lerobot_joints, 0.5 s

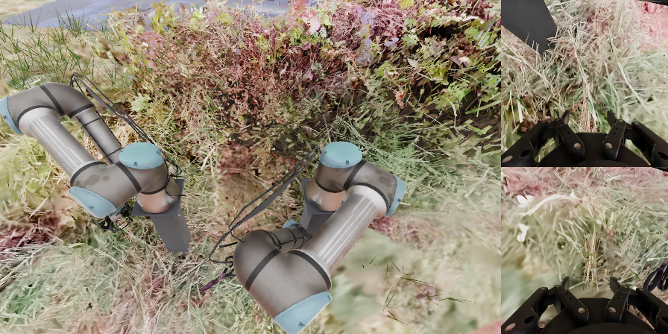R joints 224 -2 135 -223 -102 154, -233 -183 309, 15 14 -98, 33 93 18, 87. L joints 139 -13 142 -213 -91 6, 62 575 357, -5 -8 -100, -68 73 -3, 82. Camera -554 -6 1437, 68 -3 -74, -2 -100 1
{"right_j1.pos": 223.8, "right_j2.pos": -1.9, "right_j3.pos": 135.3, "right_j4.pos": -223.3, "right_j5.pos": -101.6, "right_j6.pos": 153.8, "right_grip.pos": 99, "left_j1.pos": 139.0, "left_j2.pos": -13.4, "left_j3.pos": 141.9, "left_j4.pos": -213.1, "left_j5.pos": -90.9, "left_j6.pos": 6.2, "left_grip.pos": 93}

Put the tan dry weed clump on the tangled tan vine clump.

{"right_j1.pos": 223.8, "right_j2.pos": -1.9, "right_j3.pos": 135.3, "right_j4.pos": -223.3, "right_j5.pos": -101.6, "right_j6.pos": 153.8, "right_grip.pos": 100, "left_j1.pos": 138.6, "left_j2.pos": -9.0, "left_j3.pos": 139.8, "left_j4.pos": -216.3, "left_j5.pos": -90.8, "left_j6.pos": 5.7, "left_grip.pos": 80}
